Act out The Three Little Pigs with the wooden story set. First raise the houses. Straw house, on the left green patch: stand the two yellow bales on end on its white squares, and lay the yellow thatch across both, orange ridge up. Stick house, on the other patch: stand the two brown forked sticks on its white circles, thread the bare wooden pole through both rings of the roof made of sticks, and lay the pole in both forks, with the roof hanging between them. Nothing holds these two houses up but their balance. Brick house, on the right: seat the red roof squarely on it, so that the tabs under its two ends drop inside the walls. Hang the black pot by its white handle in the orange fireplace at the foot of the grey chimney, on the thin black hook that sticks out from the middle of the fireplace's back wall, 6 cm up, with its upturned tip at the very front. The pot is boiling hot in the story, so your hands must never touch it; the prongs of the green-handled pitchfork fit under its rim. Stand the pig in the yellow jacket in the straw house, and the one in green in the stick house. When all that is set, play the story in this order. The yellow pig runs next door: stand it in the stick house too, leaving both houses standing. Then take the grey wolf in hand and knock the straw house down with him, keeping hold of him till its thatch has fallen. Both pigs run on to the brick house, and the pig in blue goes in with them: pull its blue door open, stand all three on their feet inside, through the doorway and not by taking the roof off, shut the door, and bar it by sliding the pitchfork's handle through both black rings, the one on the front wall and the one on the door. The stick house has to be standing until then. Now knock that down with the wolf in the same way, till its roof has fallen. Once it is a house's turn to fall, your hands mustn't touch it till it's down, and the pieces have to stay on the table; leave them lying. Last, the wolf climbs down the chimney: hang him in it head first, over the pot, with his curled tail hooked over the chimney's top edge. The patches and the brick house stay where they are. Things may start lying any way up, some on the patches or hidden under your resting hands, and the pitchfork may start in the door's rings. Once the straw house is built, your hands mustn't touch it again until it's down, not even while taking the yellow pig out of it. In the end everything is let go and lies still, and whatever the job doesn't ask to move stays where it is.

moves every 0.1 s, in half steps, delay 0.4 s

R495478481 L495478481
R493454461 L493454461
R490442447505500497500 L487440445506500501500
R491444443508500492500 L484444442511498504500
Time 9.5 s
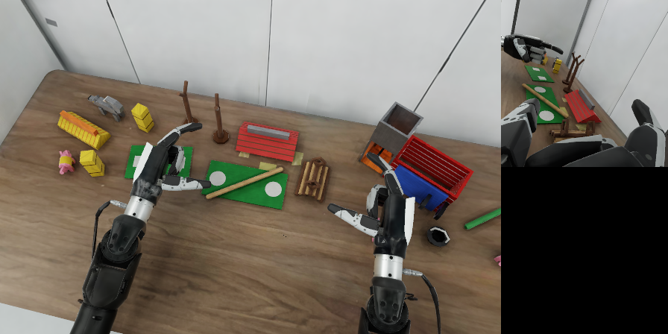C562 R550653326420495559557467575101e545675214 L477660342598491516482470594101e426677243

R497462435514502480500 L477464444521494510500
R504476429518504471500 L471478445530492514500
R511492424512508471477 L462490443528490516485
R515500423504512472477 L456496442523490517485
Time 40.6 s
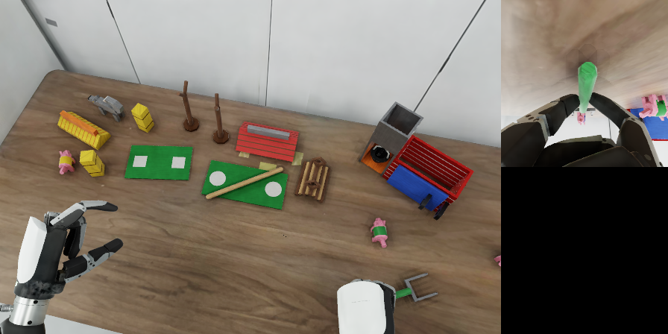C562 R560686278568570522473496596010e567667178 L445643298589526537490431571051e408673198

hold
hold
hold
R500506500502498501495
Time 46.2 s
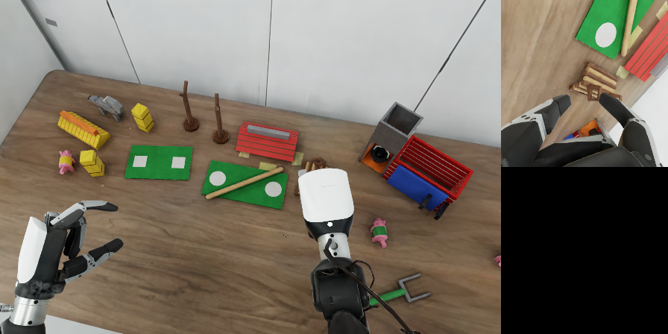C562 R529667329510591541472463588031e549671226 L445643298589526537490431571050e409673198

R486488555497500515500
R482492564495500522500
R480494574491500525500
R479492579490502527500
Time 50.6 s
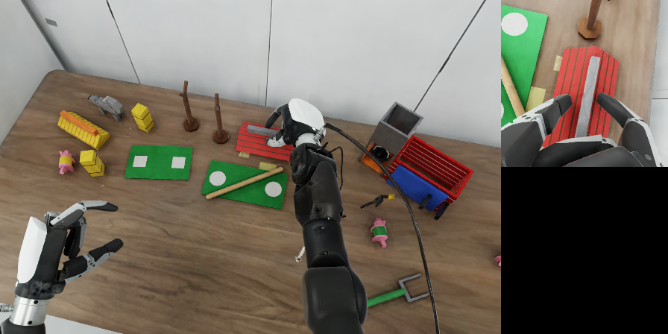C562 R511680372447585509506494600015e531638270 L445643298589526537490431571050e409673198

R502500501502500500494
R500500502500500500494
R500500502500500500494
R500500500
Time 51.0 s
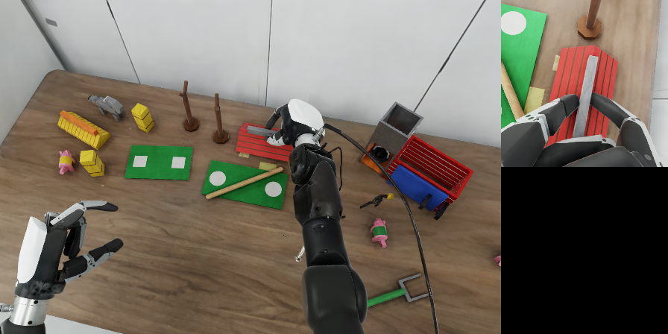C562 R511680372448585509506493600010e531637271 L445643298589526537490431571050e409673198

hold
hold
hold
hold
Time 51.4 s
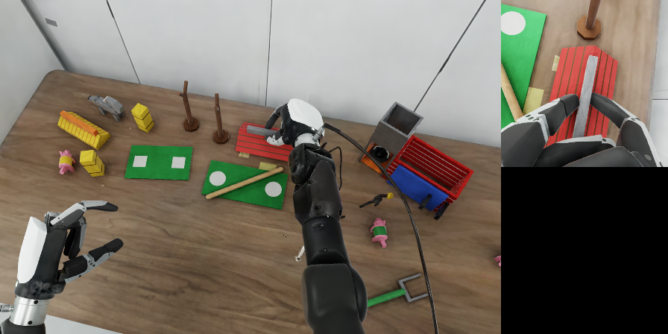C562 R511680372448585509506493600010e531637271 L445643298589526537490431571050e409673198

R500482500
R500460500
R506442501506496501494
R512436499511494502494
R526436490516490500494
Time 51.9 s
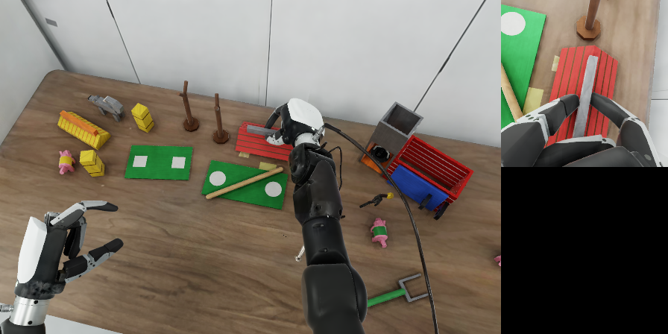C562 R511679372447584509506494600010e531637270 L445643298589526537490431571050e409673198

R543438482518488498494
R549444480518490496494
R552446478517492494495
R553446473516494490495
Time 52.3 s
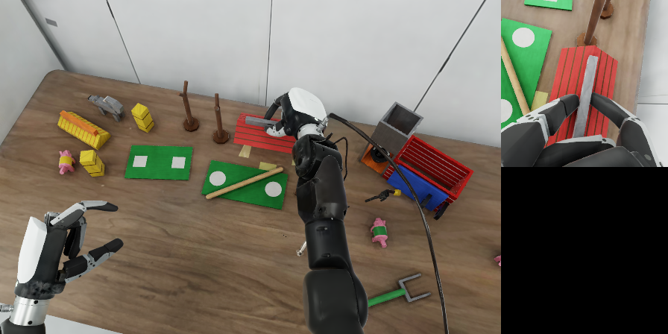C562 R511667371446583511501488599010e533640268 L445643298589526537490431571050e409673198

R557448472518496488495
R539466483513498493495
R541470480508498492495
R547466473508500490495
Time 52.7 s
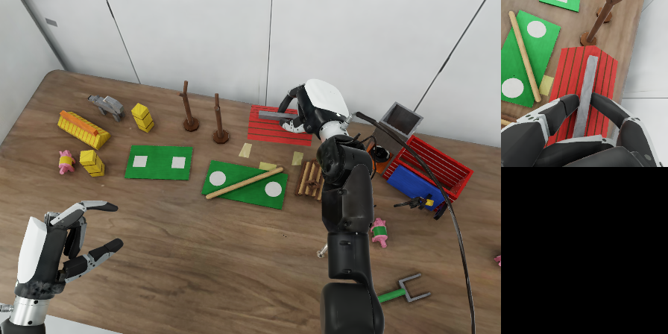C562 R519656367448584516494477597010e540645265 L445643298589526537490431571050e409673198

R554454469514500489495
R544466479510502491495
R546474479508504492495
R551470474508504490495
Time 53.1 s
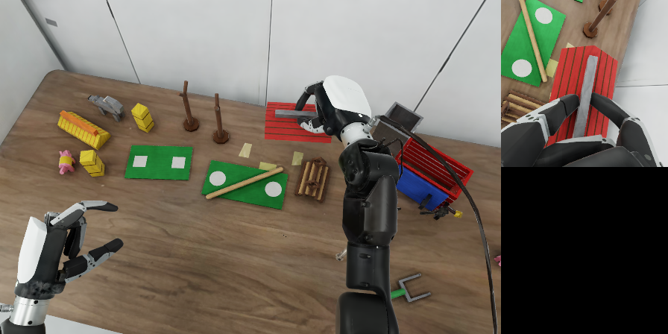C562 R527649362453586521491471595010e545648262 L445643298589526537490431571050e409673198

R560462468510506489495e548506478
R548472478506506492495
R552480478504508493495
R555480473503510495495
